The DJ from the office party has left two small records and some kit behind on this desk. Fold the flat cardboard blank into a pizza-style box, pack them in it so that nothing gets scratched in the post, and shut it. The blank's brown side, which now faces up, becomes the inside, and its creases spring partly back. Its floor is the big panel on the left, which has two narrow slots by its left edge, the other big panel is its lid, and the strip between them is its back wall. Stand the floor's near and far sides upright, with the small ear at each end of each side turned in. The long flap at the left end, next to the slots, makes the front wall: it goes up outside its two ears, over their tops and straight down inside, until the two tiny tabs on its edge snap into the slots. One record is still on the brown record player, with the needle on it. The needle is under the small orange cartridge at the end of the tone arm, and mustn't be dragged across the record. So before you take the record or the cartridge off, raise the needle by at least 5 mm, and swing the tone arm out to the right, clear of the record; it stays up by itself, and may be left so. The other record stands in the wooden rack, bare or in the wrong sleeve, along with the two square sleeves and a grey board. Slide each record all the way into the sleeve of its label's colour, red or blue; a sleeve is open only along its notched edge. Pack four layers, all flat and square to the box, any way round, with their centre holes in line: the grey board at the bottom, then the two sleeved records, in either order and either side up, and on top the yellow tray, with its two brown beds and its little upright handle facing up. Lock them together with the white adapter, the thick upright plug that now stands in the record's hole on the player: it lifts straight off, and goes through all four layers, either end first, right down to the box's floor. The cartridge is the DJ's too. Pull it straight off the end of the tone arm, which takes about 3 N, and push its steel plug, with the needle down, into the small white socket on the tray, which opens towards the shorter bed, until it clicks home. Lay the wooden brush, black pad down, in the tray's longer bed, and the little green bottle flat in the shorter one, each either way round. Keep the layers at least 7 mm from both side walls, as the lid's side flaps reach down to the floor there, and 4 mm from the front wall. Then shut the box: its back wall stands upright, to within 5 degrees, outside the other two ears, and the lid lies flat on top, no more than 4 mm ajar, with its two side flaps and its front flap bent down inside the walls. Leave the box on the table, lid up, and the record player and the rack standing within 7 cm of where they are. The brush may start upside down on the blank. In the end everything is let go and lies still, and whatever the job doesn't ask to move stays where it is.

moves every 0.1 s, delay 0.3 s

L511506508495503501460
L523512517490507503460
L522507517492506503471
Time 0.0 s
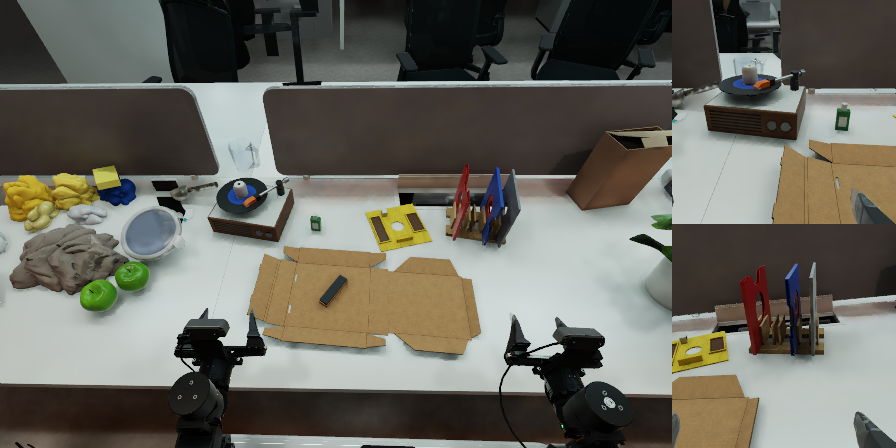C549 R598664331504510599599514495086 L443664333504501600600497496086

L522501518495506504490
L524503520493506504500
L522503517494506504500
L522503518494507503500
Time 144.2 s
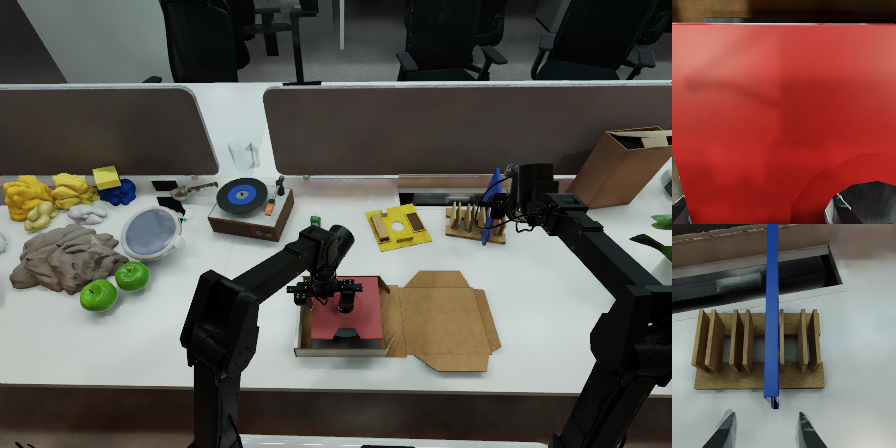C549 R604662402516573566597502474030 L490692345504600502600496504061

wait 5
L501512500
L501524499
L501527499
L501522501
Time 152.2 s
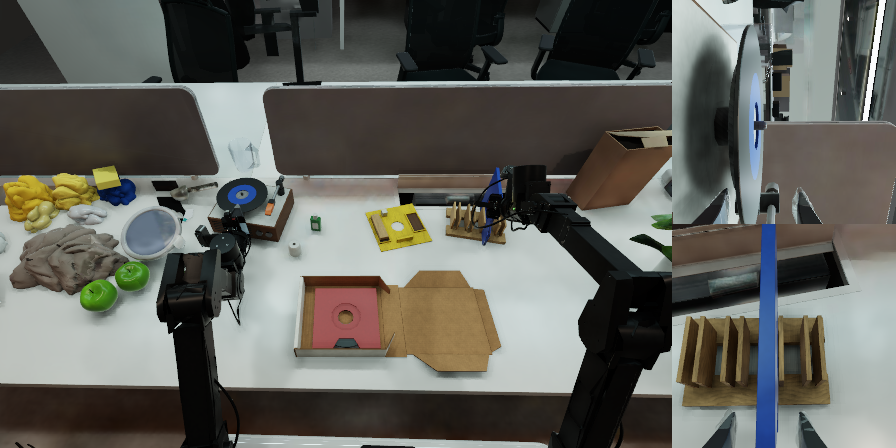C549 R606668408516574565596503474030 L433678420488494599496400493030

R499498503 L500507502
R500498502501500499470 L500506501498500500470
R500499501501500499470 L500506500498500500470
R500499501501500499483 L500506500498500500483
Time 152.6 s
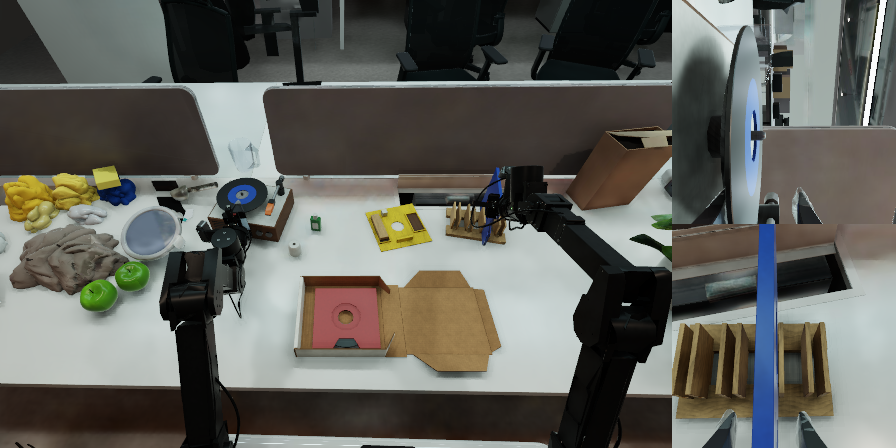C549 R606671410516574565596503474030 L433679423488494599496400494030

R499499501501500500493 L500505500
R499499501501500500493 L500503500
R500499501501500500493
R498488491 L500493500
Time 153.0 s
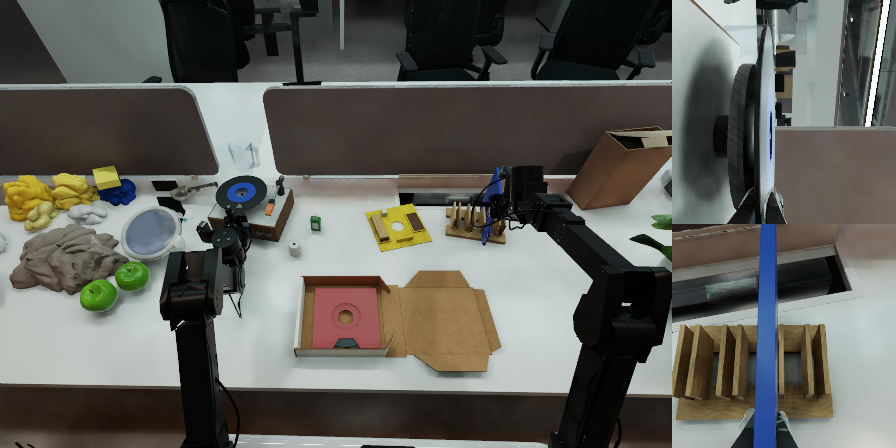C549 R606671411516574566596502474008 L433680423488496599496400495003

R496477480 L500487500
R496475479 L500484500
R495481475 L501478496
R493492467 L501477491
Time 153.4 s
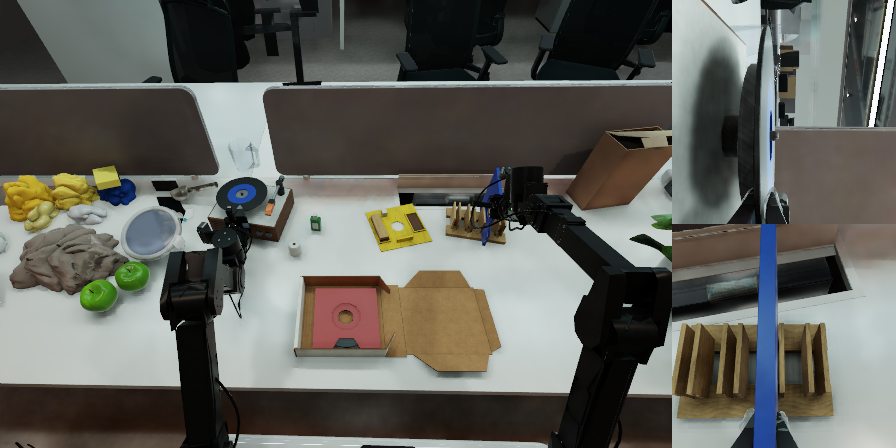C549 R606670409516574566597502474008 L433680423488497599496400497003

R492494463 L502475489
R492490465 L503484478501502501498
R493490465 L504493468
R492492464 L505497462501504501498
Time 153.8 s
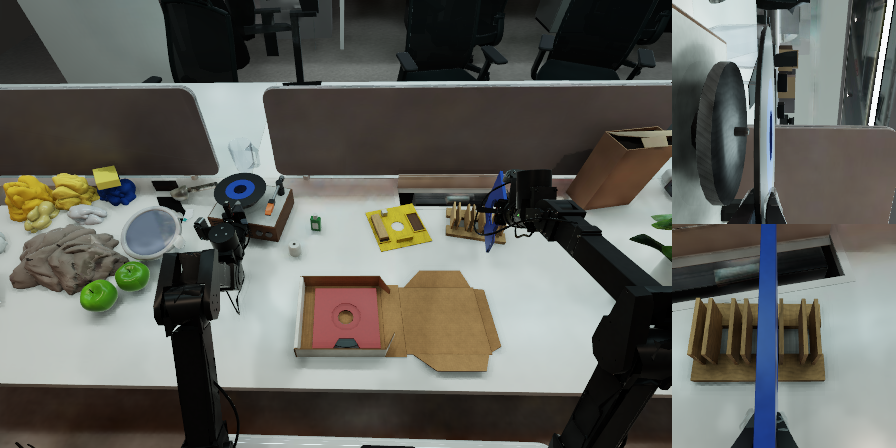C549 R603664398516574565597502475008 L433674422488497599496400496003

R495493478 L504492477503503501498
R494496483501501506493 L510489479503503501498
R492500481502500511493 L518492473502503500498
R489500476503499515493 L522493468502504500498
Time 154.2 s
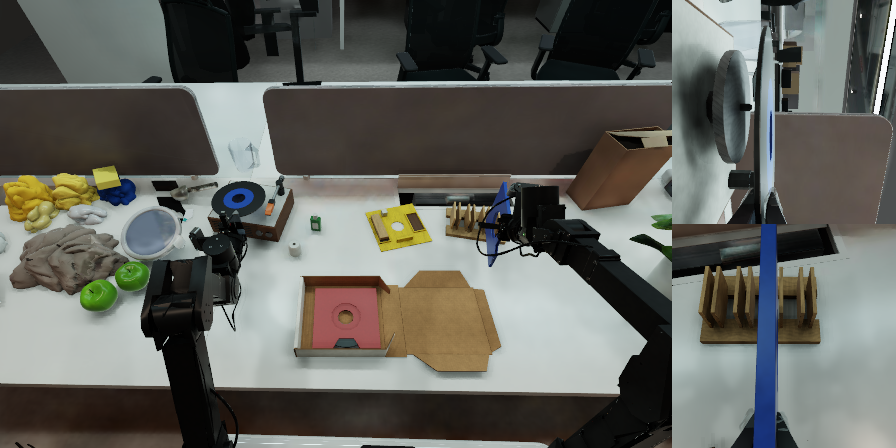C549 R600661385516573566597502474008 L434673410490499600496400498003

R481498486504499516493 L527492471503504501498
R475499496504500516493 L529491474503504501498
R470500501503500517493 L530491475503503501498
R480499501502500512493 L518492484502502500498
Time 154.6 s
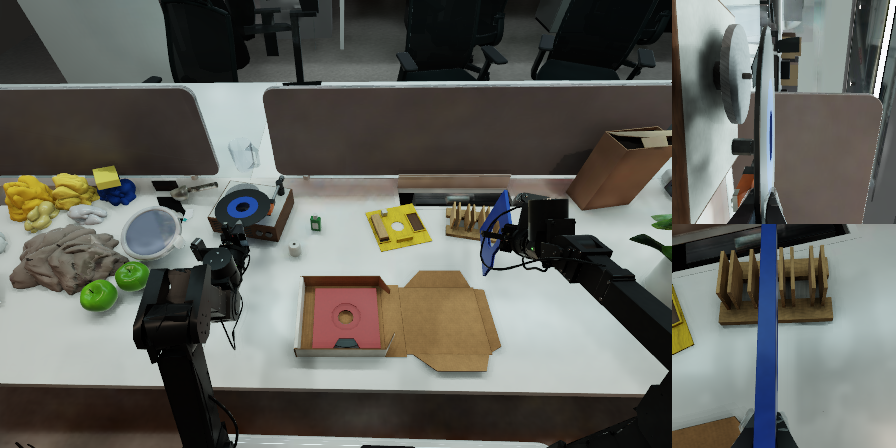C549 R597662378508573567596514474008 L440672400494499600496400498003

R481499503503500511493 L518493485502501500498
R477500505503500513493 L523494481502502500498
R471500507504499516493 L531495476502503500498
R480500506502499511493 L521494485502503500498
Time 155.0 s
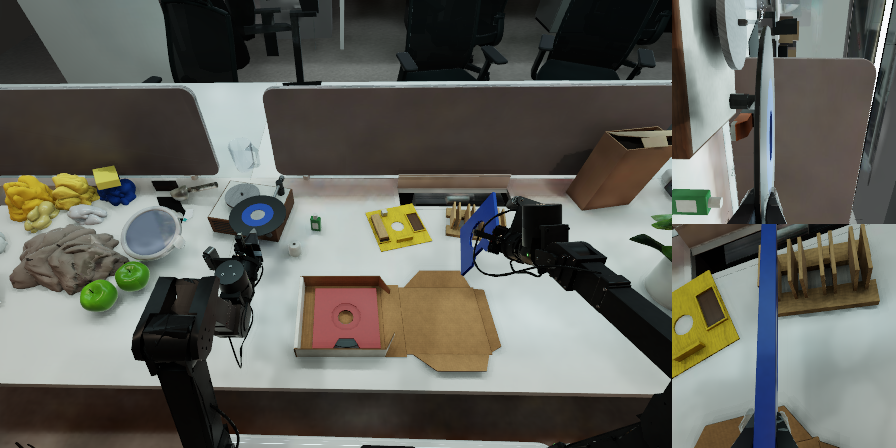C549 R589662377496572570592529475008 L450671392498498600496400498003

R481501506502499511493 L518494485
R478501507502500513493 L522494481502501501498
R471501508503499516493 L531494477502503501498
R480501505502499511493 L520494485502503500498
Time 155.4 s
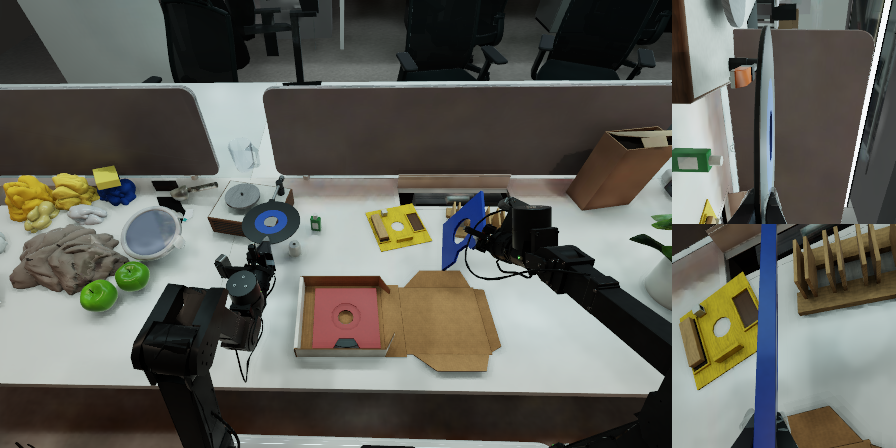C549 R580663379486568572587543476008 L459670385502497600495400498003

R481500506502499511493 L517495485
R478500508503500513493 L522496481501501500498
R471502508503499515493 L531495476501503500498
R480500505502499511493 L519495485
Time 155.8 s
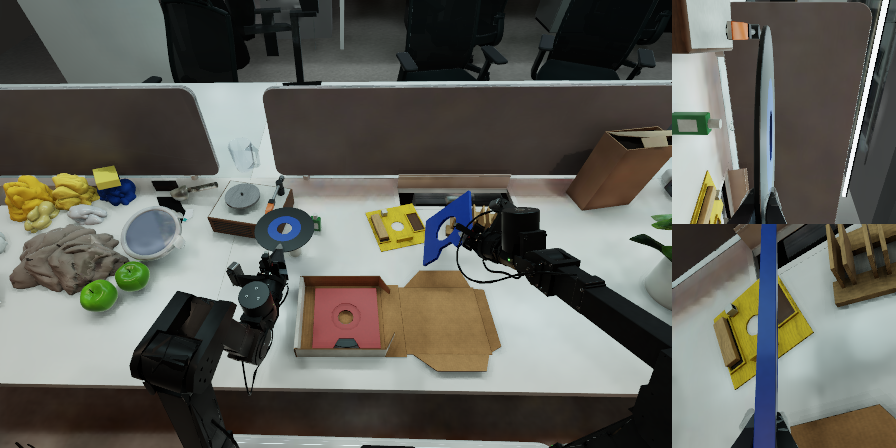C549 R572664382477563574580555478008 L468669378505497600496400497003

R481499506503499511493 L517496485501501500498
R478499507503500513493 L522496481501502500498
R471501508503499515493 L531496476501503500498
R480499505502499511493 L519496485
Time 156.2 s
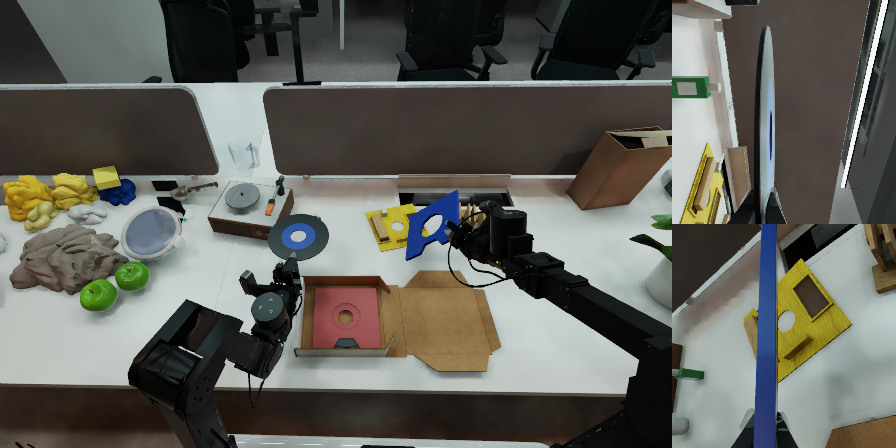C549 R564664384469557576572567479008 L477669371508497600495400497003

R481498506503499511493 L517497485501501500498
R478499507503499513493 L522497481501502500498
R472501508503498516493 L530496476501503500498
R481498505502499511493 L518496485
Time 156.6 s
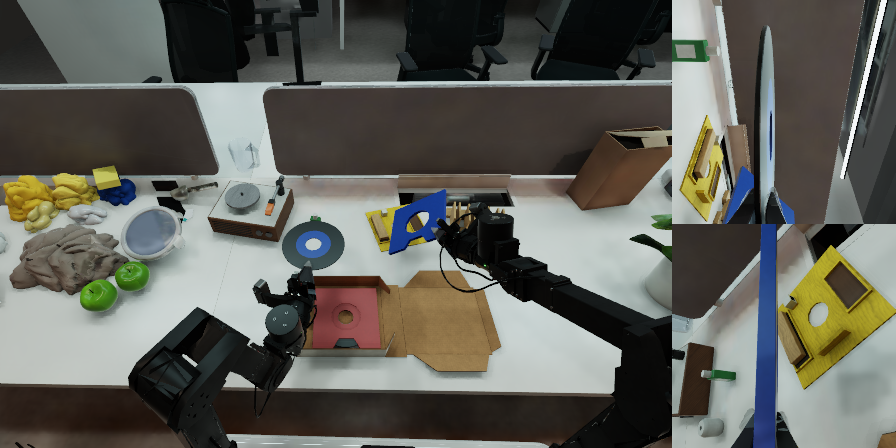C549 R556665387461550577562576481008 L486668364511497599495400497003

R482497505503499511493 L517497486501501500498
R478498506503499513493 L522497482
R472500508503499515493 L531497476501503500498
R481498505502499511493 L518498485
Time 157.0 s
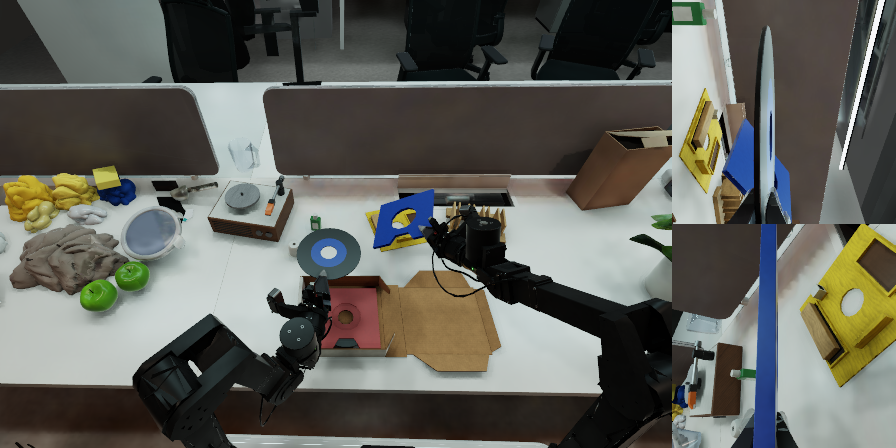C549 R548666389454542578550585484008 L495667357515497599495400497003

R477496507504499514493 L505499495
R471496510505499518493
R474497507504499514493
R477494506504499514493
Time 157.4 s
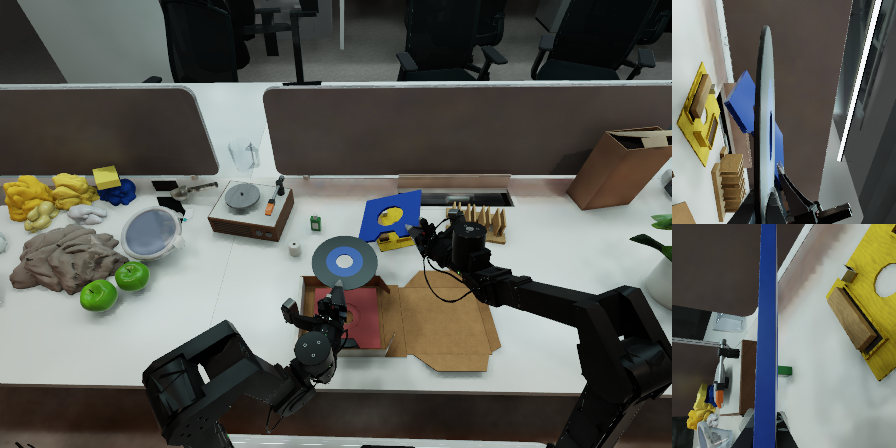C549 R540667391449533579538592486008 L504666350518496598495400497003

R479492508505500514493
R477495506504500514493
R482495503503500511493
R488493501503500510493
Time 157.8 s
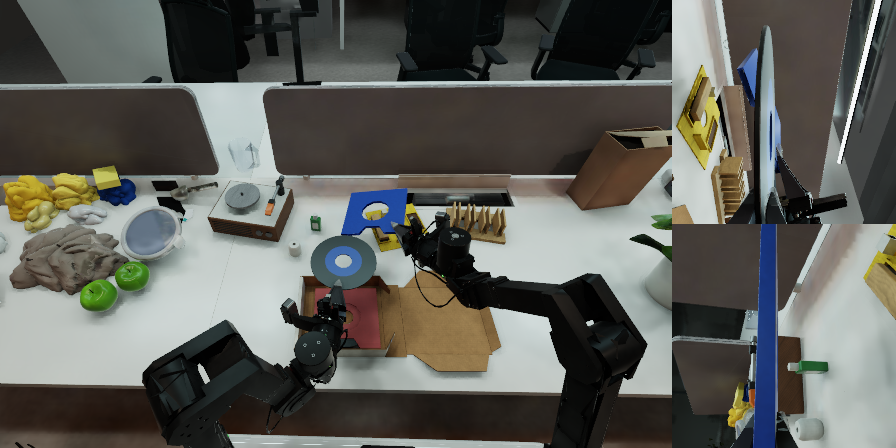C549 R530667394443521580522597490008 L503666350517496598495400496003

R491494498503500509493
R491496496502500508493
R492497496502500507493
R493498496502500506493
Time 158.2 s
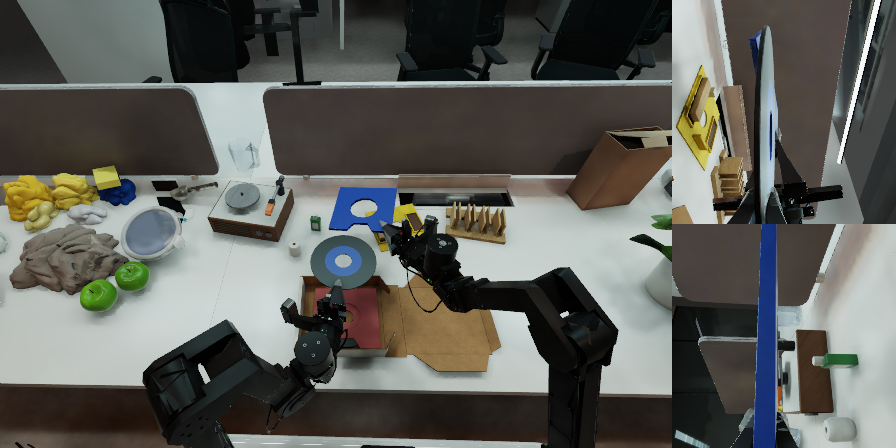C549 R524667395441512580509599492008 L503666350517495598495400496003

R494498496502500506493
R494498496502500506493
R495498497501500505493
R498498499
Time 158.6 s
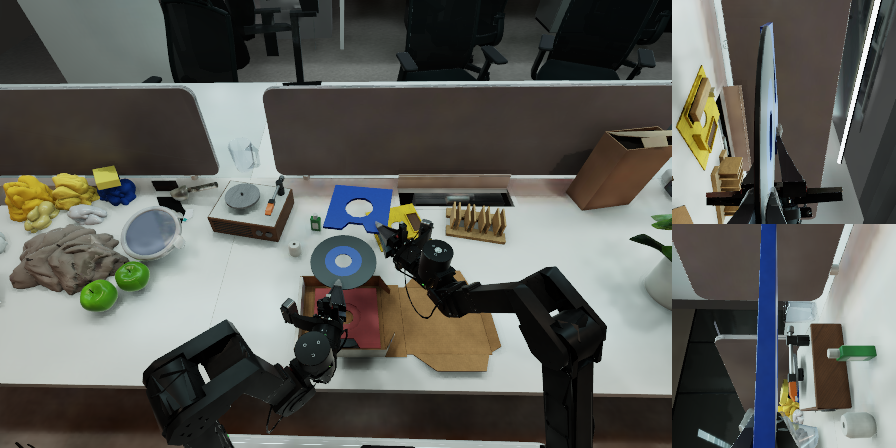C549 R520667394441505580501600494008 L503666350517495598495400496003

hold
hold
hold
L501500503499502501498
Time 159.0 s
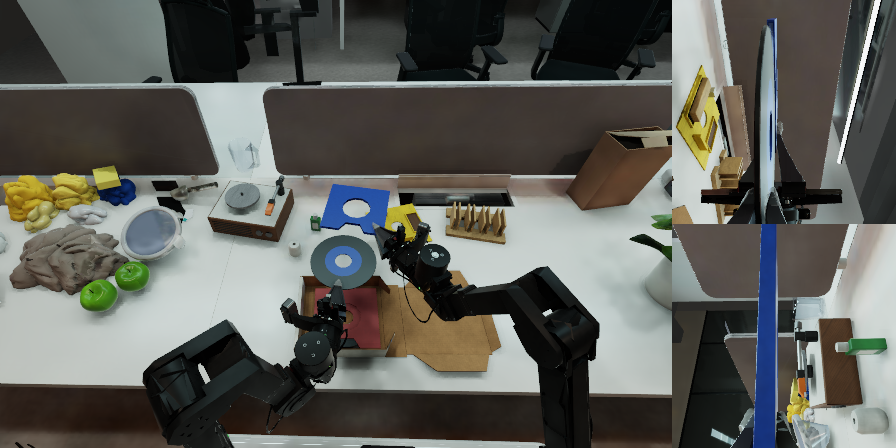C549 R519666393441502580497600495008 L503666350517495598495400496003

L502500507498503501498
L502500506498503501498
L502501505
L502501505
L502501504
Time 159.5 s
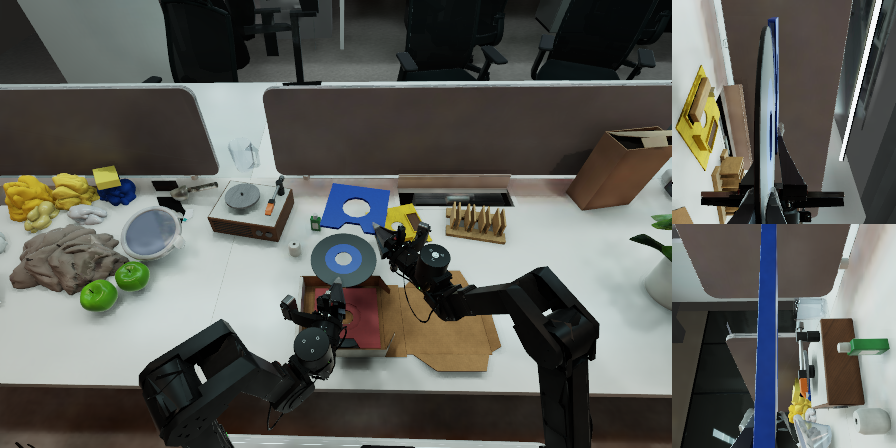C549 R519666393441502580496600495008 L503666352519496598496400497003

L502502505
L502502506
L502502505
L501502502
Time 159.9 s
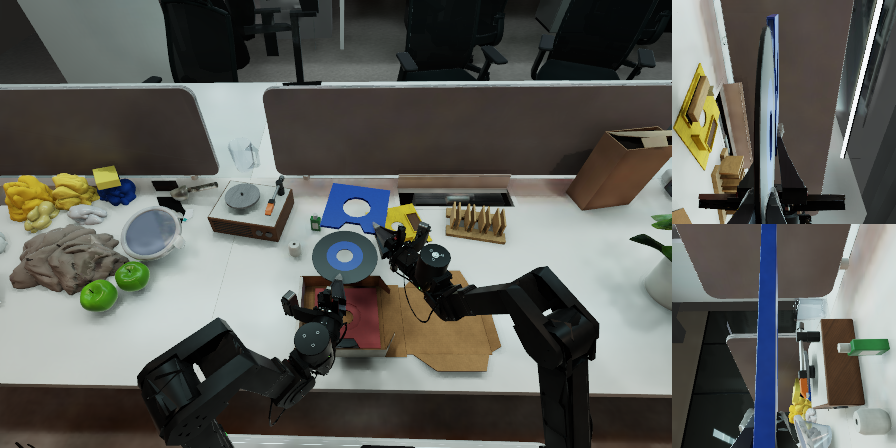C549 R519666393441502581496600495008 L504666353520497598496400497003

L501502501
hold
hold
hold
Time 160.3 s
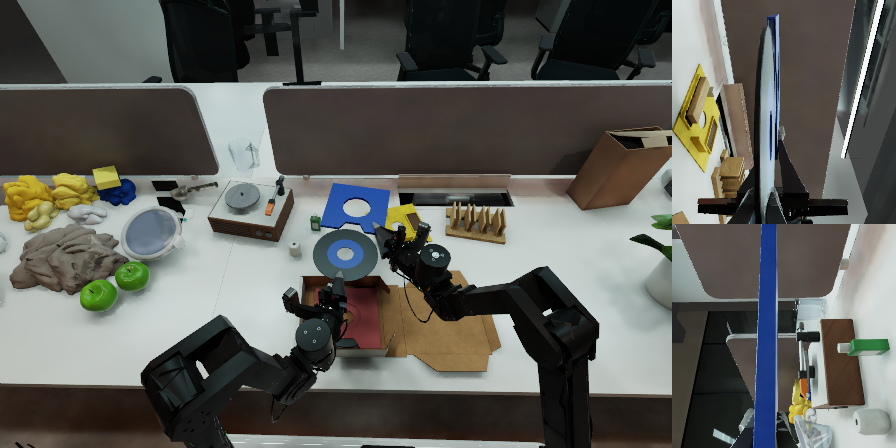C549 R519666393441502581496600495008 L504666355520497598496400498003

hold
hold
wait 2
R500501500
R500502500
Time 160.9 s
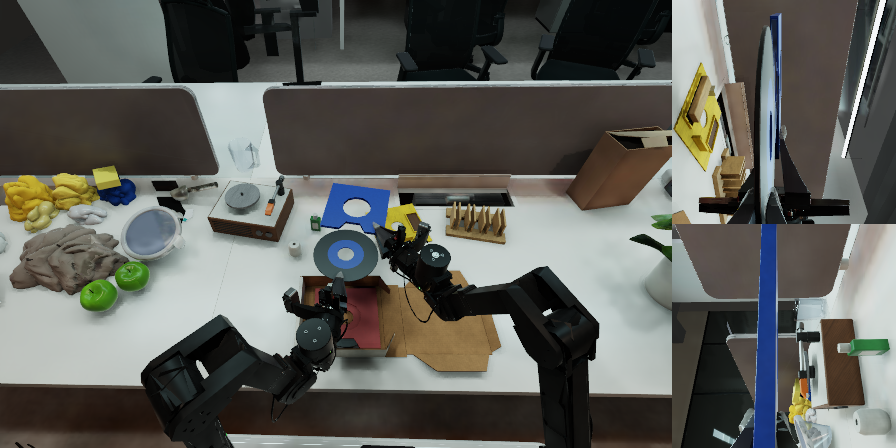C549 R519666393441502581496600495008 L504666355520497598496400498003

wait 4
L500500502
L501500504
L501500505
L501500505
L501500506
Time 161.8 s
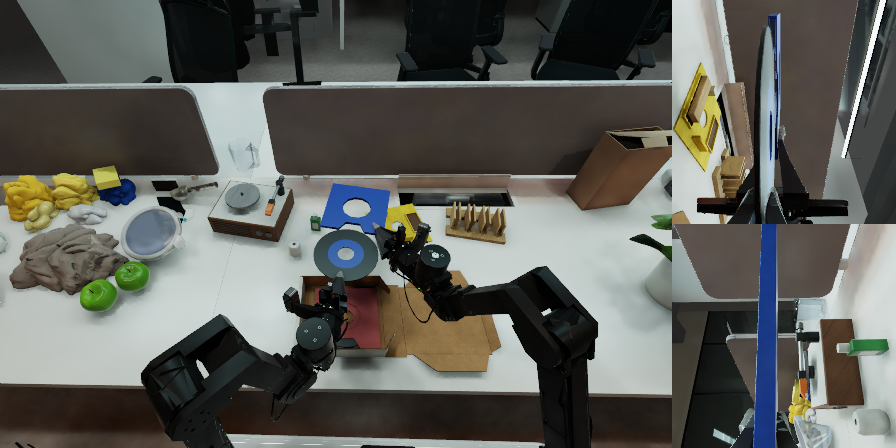C549 R519666393441501581496600495008 L504666356520497598496400498003

L501500506
L501500503
hold
hold
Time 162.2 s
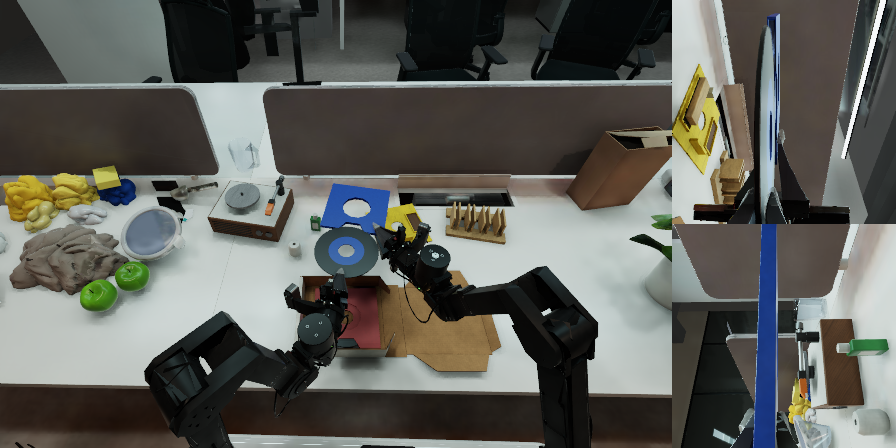C549 R519666393441502581496600495008 L505666358520497598496400498003

hold
L502500508
L503500516
L505500525
L506500530
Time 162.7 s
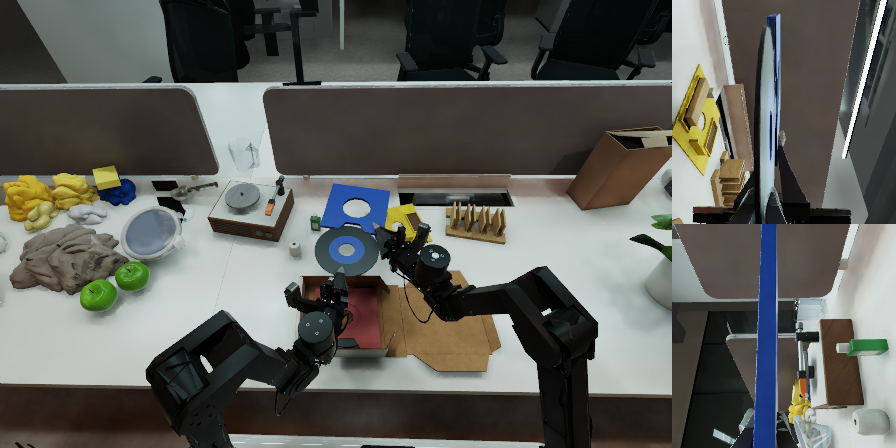C549 R519666393441502581496600495008 L505666359520498598496400498003

L508500532
L508500532
L507500533501500500498
L506501532
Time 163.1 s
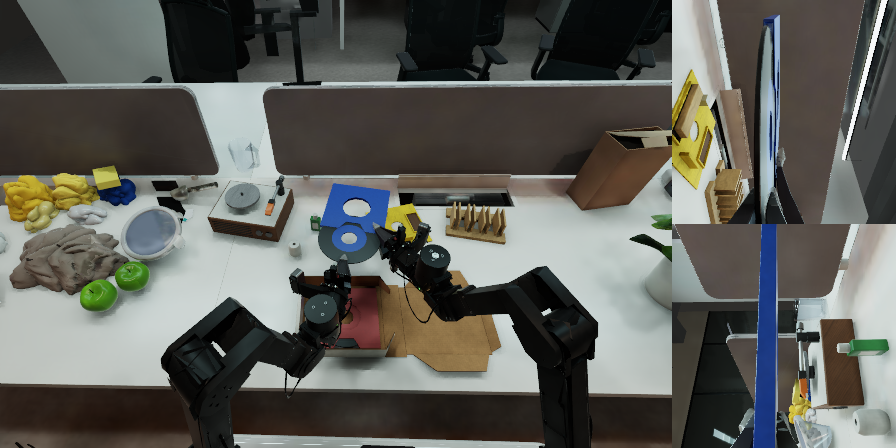C549 R519666393441501581496600496008 L507666368520497598496400498003

L504500520
L504500516
L503500517
L504500518
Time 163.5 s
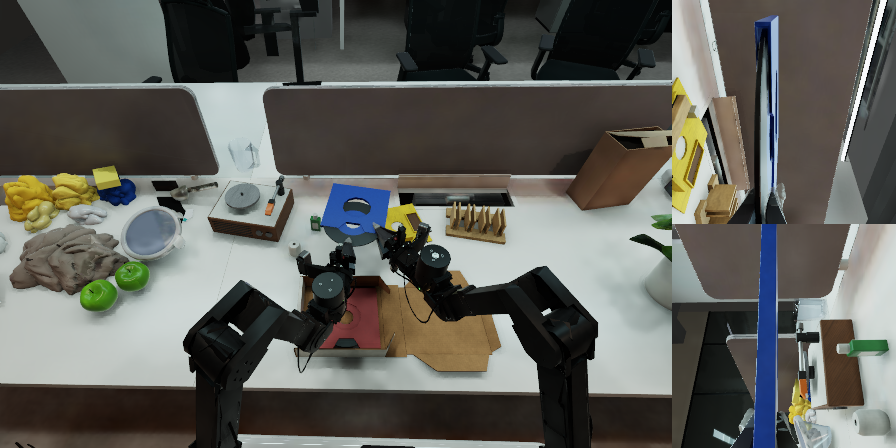C549 R519666393441501581496600495008 L510667380520497598496400498003

L503500514
L503499511
L502499509
L501500508
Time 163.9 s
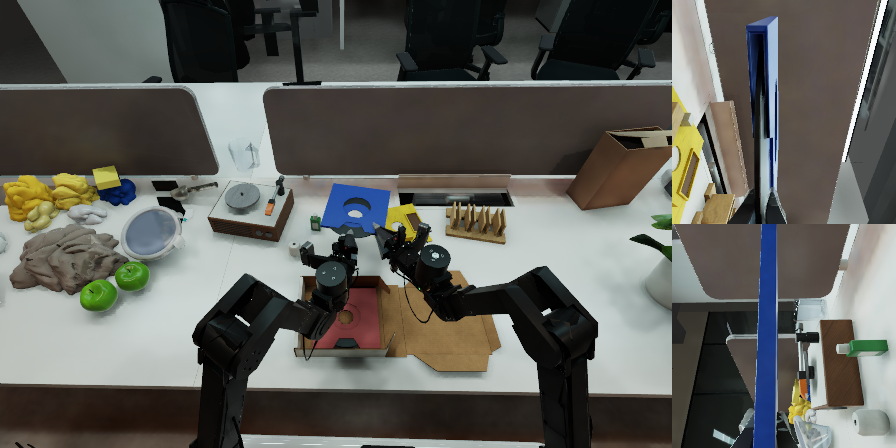C549 R519666393441501581496600495008 L511667387519497598496400498003

L501500508
L501499507
L501499506
L501499506
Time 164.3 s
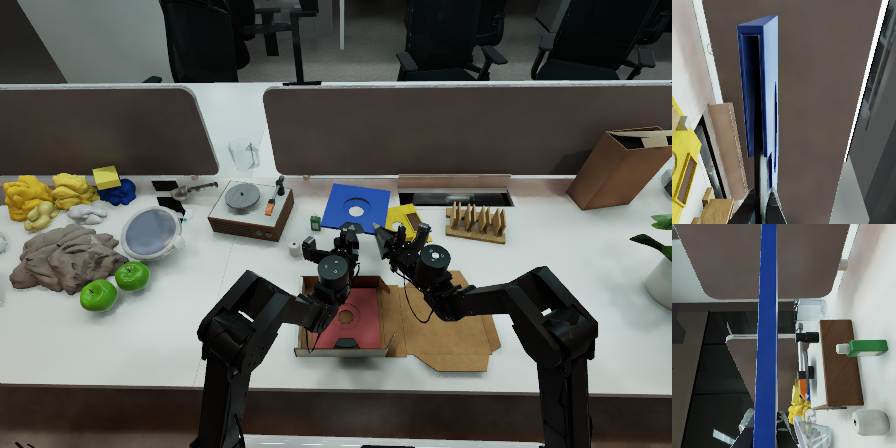C549 R519667393441502581496600495008 L512667390520497598496400498003

L501499504
hold
hold
hold
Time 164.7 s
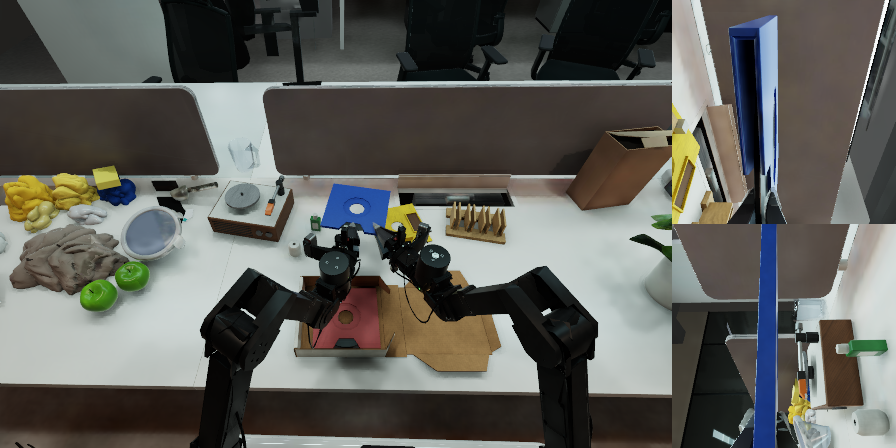C549 R519667393441502581496600495008 L512667392520497598496400498003

L500499500500500500514
L500500500500500500514
L500500500500500500511
hold
hold
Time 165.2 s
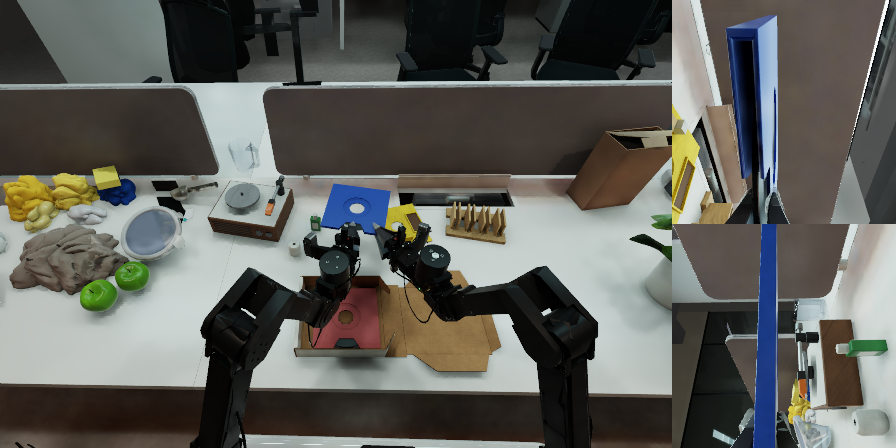C549 R519667393441502581496600495008 L512667393520497598496400498009

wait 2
L498500492
L497500484
L495498480
L496495479
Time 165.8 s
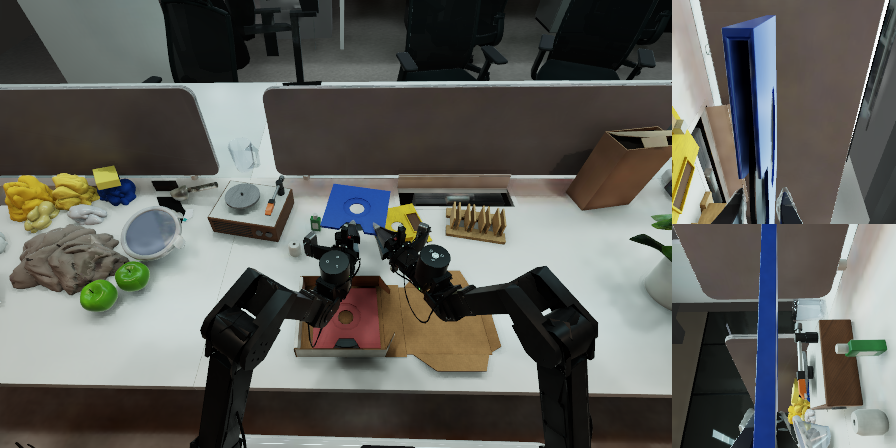C549 R519667393441502581496600495008 L512667392520497598496400498015

L499496480496502504500
L503495481490506509500
L506497481486508512500
L508503480483510514500
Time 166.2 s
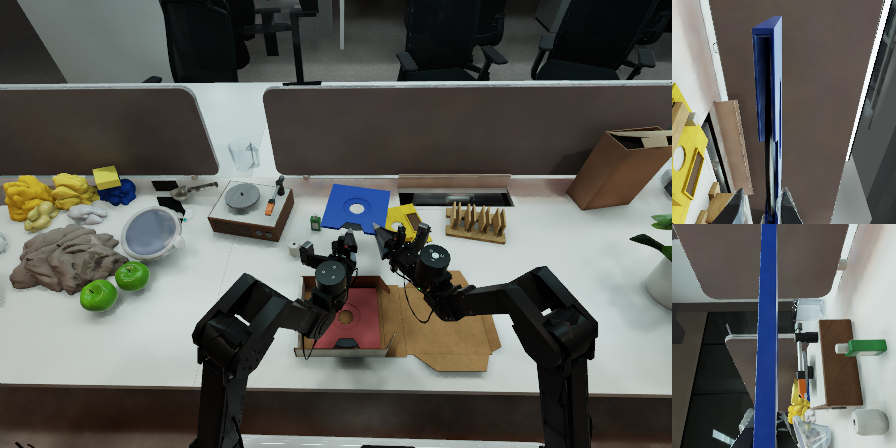C549 R519667393441502581496600495008 L511667386520499598497400499015

L508507479482510515500
L508505479483510515500
L507504479483510515540
L506504478483510515540
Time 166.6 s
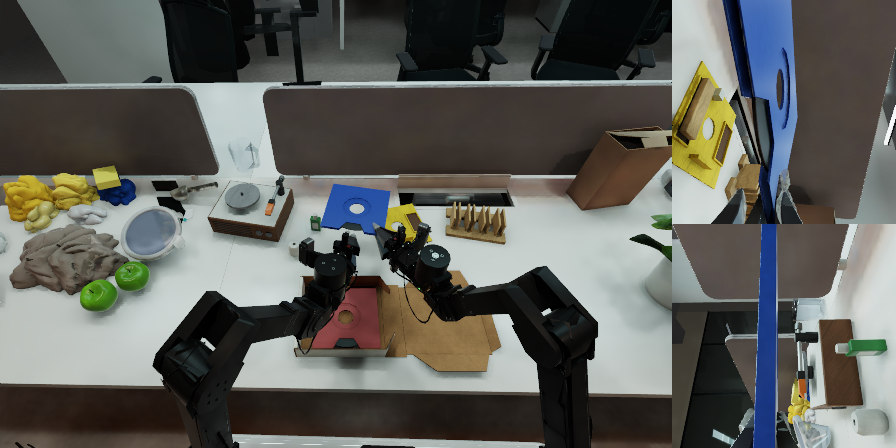C549 R519667393441502581496600495008 L512665378529517594509402515015

R502502485502494498493 L506504478483509515540
R504505470502488497493 L506504477484509515532
R503501476502490497493 L502505484489506510520
R503495476504490498493 L501504484489507510508
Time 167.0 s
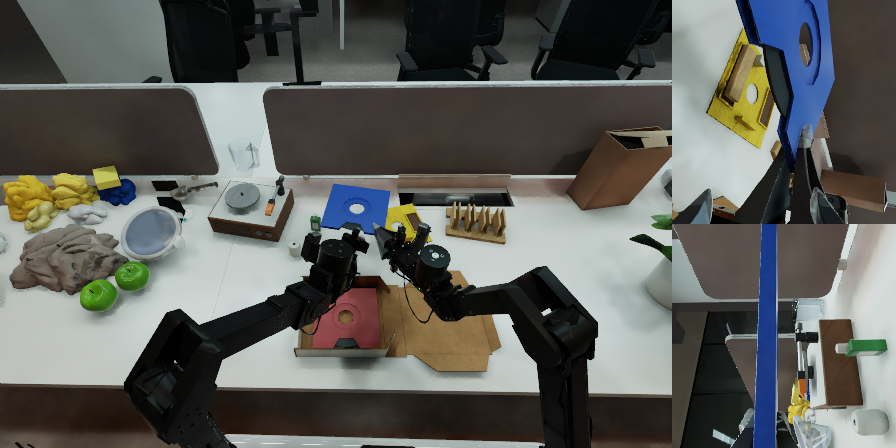C549 R519667392440502580497600495008 L515664371535540585527409532053

R505498470505489497493 L503502482487508512500
R504500476504491497493 L503501486490506509500
R503499475504490497493 L502505484489507510500
R505499469504488496493 L502506482486508513500
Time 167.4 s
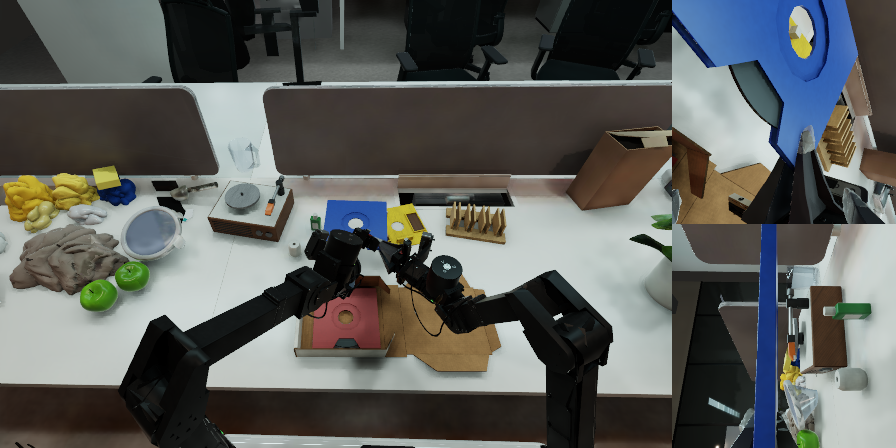C549 R520670381430504571501600496008 L516664364537556574541419542078

R504499477503491497493 L502503485490506510500
R503500476503490497493 L502504483489507510500
R505503470503488497493 L502505481487508512500
R504502476503490497493 L501502485490506510500
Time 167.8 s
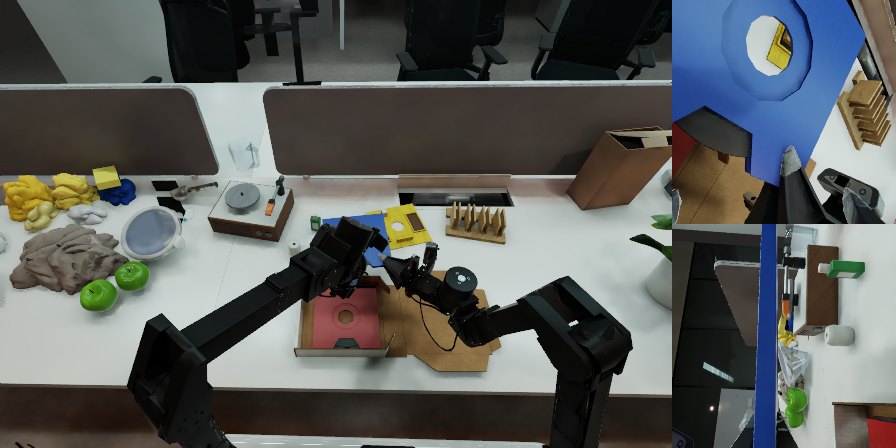C549 R521671370421505561505600499008 L518663359536569563553430548078

R503501474503490497493 L500505482489507511500
R505502469504489496493 L501504481487508512500
R504502476503490497493 L501504484490506509500
R503502478503491497493 L499506483489506510500
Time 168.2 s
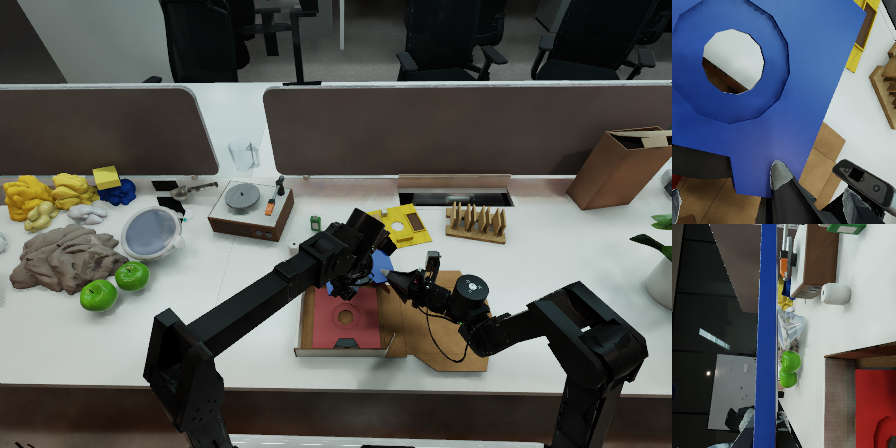C549 R522672361414506550508600501008 L519662354532580551563442551078

R505503477503491497493 L500505485489506510500
R504504475502490497493 L501505484489507510500
R502503484501494498493 L498505487493505507500
R502503488501495498493 L497507492494504507500
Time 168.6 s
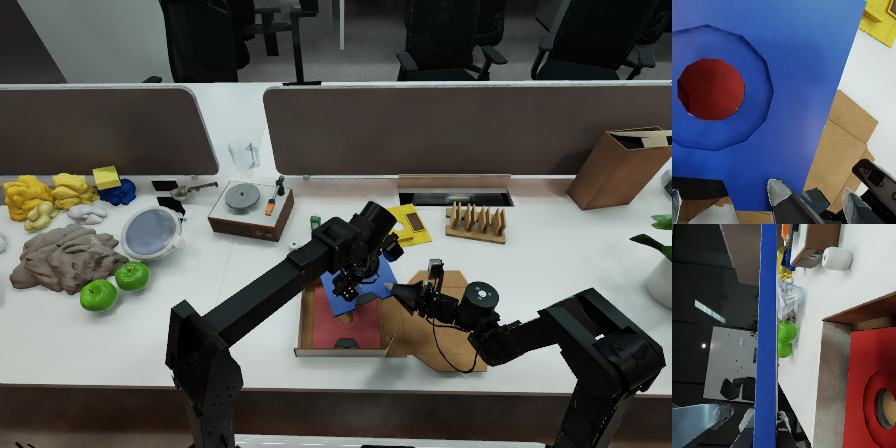C549 R524673351408508540511599506008 L520662349527588538572455553078

R503504488500496498493 L497507496495503506500
R503504487500495498493 L497508496494504506500
R502504489500496498493 L497507495495503505500
R502504491500496498493 L497506496495503505500
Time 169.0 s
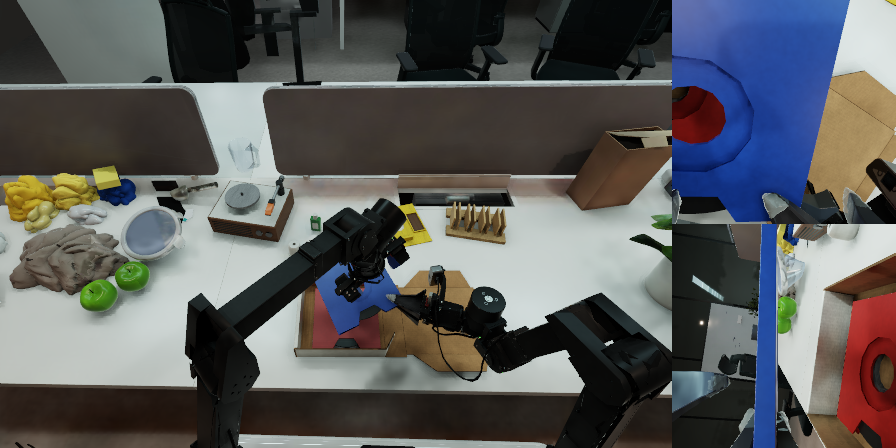C549 R524674345406508532512599509008 L521663346523593529578464552078

R502503491500497498493 L497505496496503505500
R502503491500497498493 L497505496496503505500
R502504491500497498493 L496505496496503505500
R502504494 L496505497496502504500
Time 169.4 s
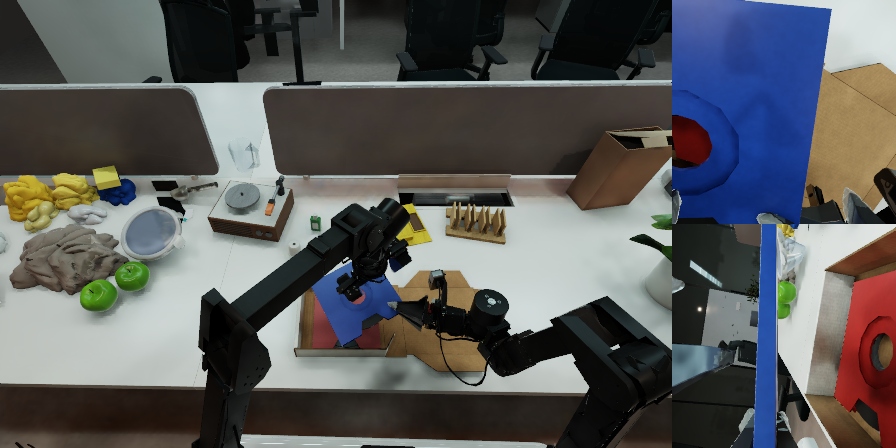C549 R525674341404510527513599510008 L521665346520595524580470551078

R502503497 L496504497497501503500
R501502499 L496502497
R501502499 L496502497
R501503499 L497502497
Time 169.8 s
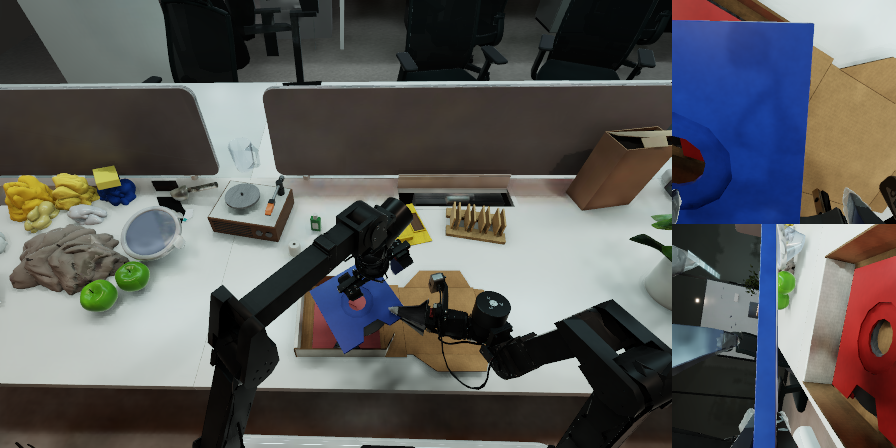C549 R525674338404510524513598511008 L521666345518596520582474550078

R501502499 L496501498
R501502499 L497501498
L498501499
hold
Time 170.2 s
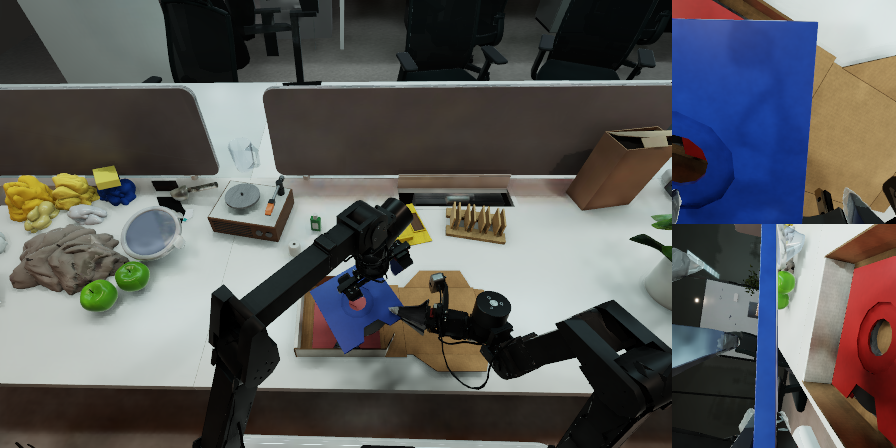C549 R525675338404511524514598511008 L521666345518597519583475550078

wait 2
L500509501
L501517502
L503519504
L505518506
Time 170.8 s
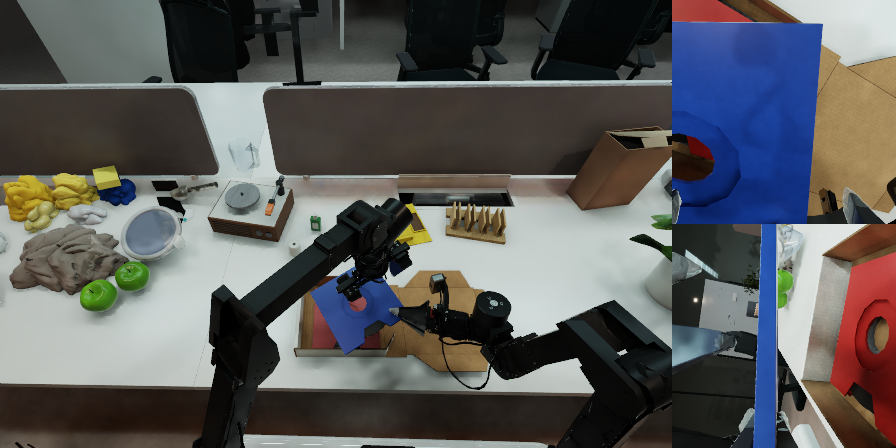C549 R525675338404511524514598511008 L520666344516597519583476550078

L504513505
L503509504
L502503503
L502501502
